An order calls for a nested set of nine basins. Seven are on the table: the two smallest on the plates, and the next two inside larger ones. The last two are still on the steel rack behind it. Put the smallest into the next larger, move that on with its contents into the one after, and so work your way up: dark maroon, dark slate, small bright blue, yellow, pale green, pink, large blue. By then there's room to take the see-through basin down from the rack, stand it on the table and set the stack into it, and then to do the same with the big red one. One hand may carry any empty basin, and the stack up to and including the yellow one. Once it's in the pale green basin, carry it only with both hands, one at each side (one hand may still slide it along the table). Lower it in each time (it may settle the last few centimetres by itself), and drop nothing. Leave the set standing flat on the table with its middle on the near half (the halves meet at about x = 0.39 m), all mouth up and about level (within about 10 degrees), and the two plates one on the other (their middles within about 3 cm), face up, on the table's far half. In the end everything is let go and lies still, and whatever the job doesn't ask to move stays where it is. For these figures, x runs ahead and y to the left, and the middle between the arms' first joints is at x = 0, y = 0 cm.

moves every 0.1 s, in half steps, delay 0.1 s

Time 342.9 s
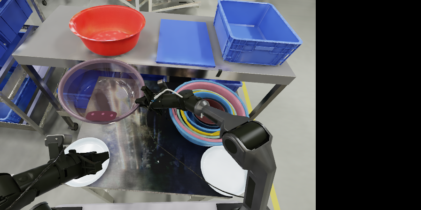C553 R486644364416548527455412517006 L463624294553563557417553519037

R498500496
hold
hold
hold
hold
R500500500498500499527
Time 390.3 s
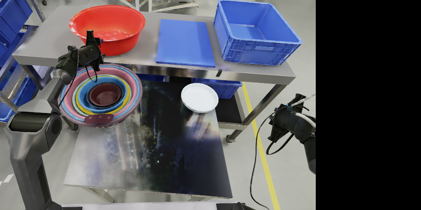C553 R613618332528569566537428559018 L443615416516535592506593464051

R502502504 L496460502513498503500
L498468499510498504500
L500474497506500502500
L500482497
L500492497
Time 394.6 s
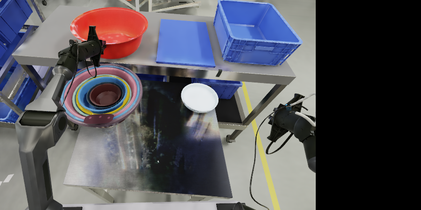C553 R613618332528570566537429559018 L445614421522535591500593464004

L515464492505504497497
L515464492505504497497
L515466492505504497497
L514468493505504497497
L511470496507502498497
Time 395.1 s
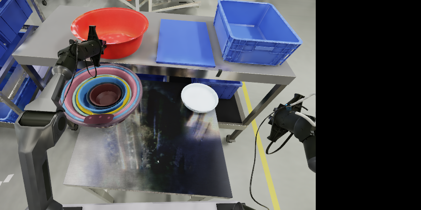C553 R613618332528570566537429559018 L446613420523536590501593463004

L506474500507500501497
L503478500507500501497
L499478502507500501497
L493480502506498502497
L493484502
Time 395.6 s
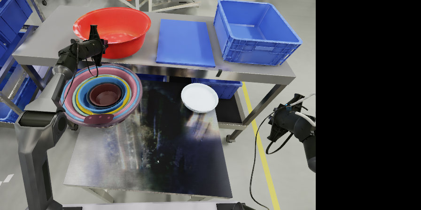C553 R613618332528570566537429559018 L448611419525535591501593464003

L493488502
L495494503
L495498503
L496500502
L496502502
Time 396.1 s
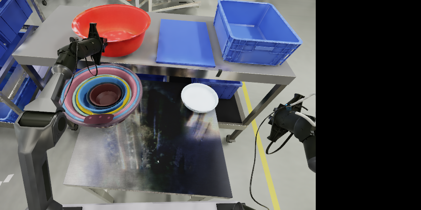C553 R613618332528570566537429559018 L447610419524534591501594465003

hold
hold
hold
hold
hold
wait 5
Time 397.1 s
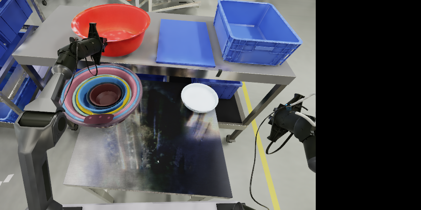C553 R613618332528570566537429559018 L447610420524533591501594465003

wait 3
L515498483500502500497
L530496465
L547490440497510500497
L563484422496516499497
L567480412496522499497
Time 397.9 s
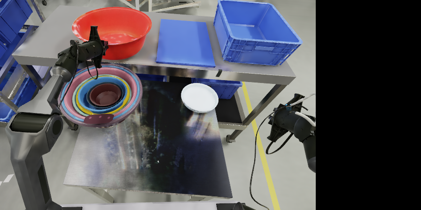C553 R613618332528570566537429559018 L452610411526536590499593463003

L562482408494526500497
L555490410494528500497
L552498410492530501497
L557510409489534501497
L561520407486536501497
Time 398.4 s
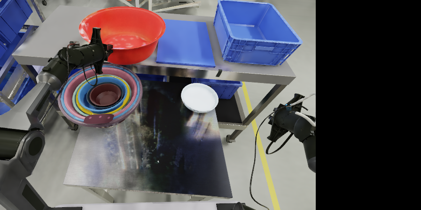C553 R613618332528570566537429559018 L460601392539534585492594466003

L565526405484538500497
L566530404484540500497
L566534404484542500497
L568536402484542497497
L570540402484542497497
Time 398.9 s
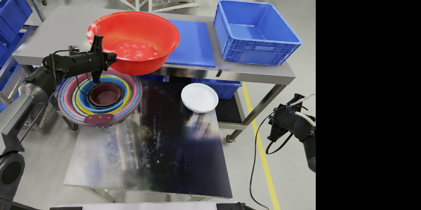C553 R613618332528570566537429559018 L467598373553536577482593469003

L572542401483544495497
L573544399483546495497
L573548396481546494497
L572552398480548493497
L570554396478548491497
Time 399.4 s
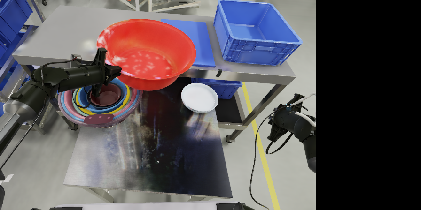C553 R613618332528570566537429559018 L474599355565537566473593474003

L569560395478550491497
L567562394478550491497
L566568392477552490497
L563570393475552489497
L560576393474552487497
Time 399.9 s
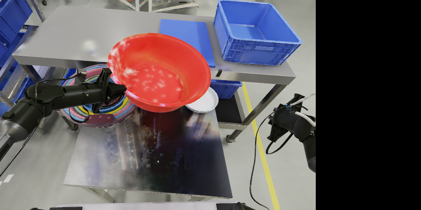C553 R613618332528570566537429559018 L478605337575540552464592481003

L558580391472552486497
L554586390471550485497
L553590389469550484497
L549598394469548484497
L547614392462546483497
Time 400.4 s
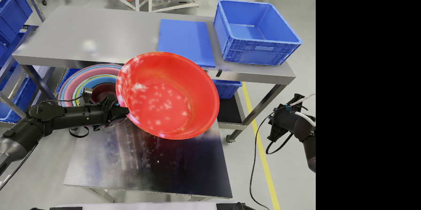C553 R613618332528570566537429559018 L480616323581541541456590496004

L546624399453542480497
L545630409445536478497
L539606425440528477497
L536576441442522475497
L533540454452518476497
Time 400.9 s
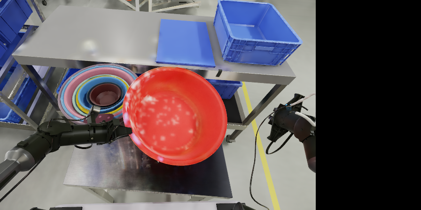C553 R613618332528570566537429559018 L482632314583547530453588493003

L534514461463518473497
L536510462463518473497
L534510461464518474497
L533506460467518474497
L531502458473520476497
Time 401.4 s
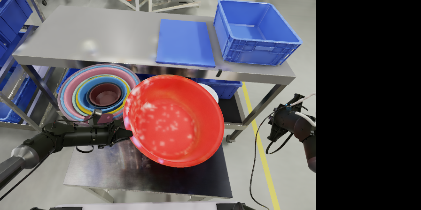C553 R613618332528570566537429559018 L483635315585546527456589486003

L529496459477520480497
L526488459486522482497
L523482459492522485497
L522480460495520488497
L518480465498516490497
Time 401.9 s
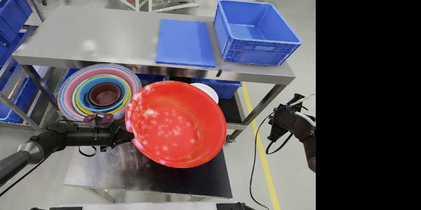C553 R613618332528570566537429559018 L484636313587544522460590480003

L514484472499514492497
L510488480500510494497
L508492485500508497497
L504496493
L501496496
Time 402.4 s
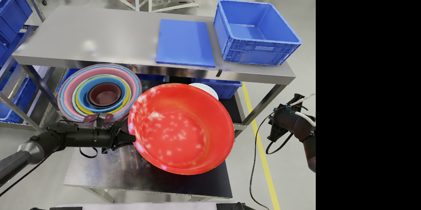C553 R613618332528570566537429559018 L486634310590541517462591481003

hold
hold
hold
hold
hold
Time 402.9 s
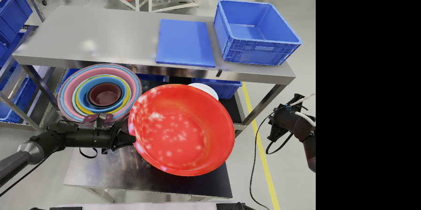C553 R613618332528570566537429559018 L486634309590541516462591481003

L502514491501500498497
L502530480
L502548483
L499556492
L499554502501496498497
